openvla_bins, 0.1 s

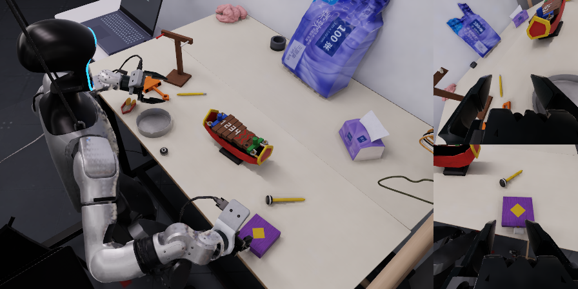R 57 210 859, 50 2 87, 75 48 -45, 51. L -172 -176 1156, 95 14 27, -11 98 -15, 68. Camera 851, 0 -66 -75

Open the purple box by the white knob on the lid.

128 130 127 127 127 129 154 118 127 130 148 129 151 195
